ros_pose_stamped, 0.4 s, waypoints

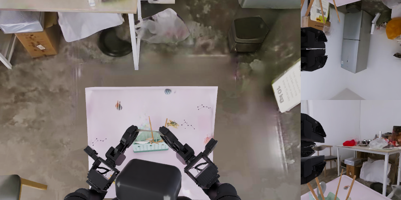R 355 -44 340, 75 65 -11, -6 -9 -99, 32. L 364 72 339, 82 -57 11, -2 17 99, 2. Camera 0 -6 1359, 44 1 -90, 0 -100 -1
right_pose: {position: {x: 0.3550, y: -0.0436, z: 0.3401}, orientation: {x: -0.681, y: 0.300, z: -0.285, w: 0.605}}
right_gripper: {position: 0.0316}
left_pose: {position: {x: 0.3642, y: 0.0719, z: 0.3392}, orientation: {x: 0.571, y: 0.346, z: 0.302, w: 0.680}}
left_gripper: {position: 0.0022}

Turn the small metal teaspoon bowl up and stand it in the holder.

right_pose: {position: {x: 0.3573, y: -0.0426, z: 0.3394}, orientation: {x: -0.679, y: 0.302, z: -0.288, w: 0.604}}
right_gripper: {position: 0.0000}
left_pose: {position: {x: 0.3641, y: 0.0718, z: 0.3394}, orientation: {x: 0.571, y: 0.346, z: 0.302, w: 0.681}}
left_gripper: {position: 0.0000}
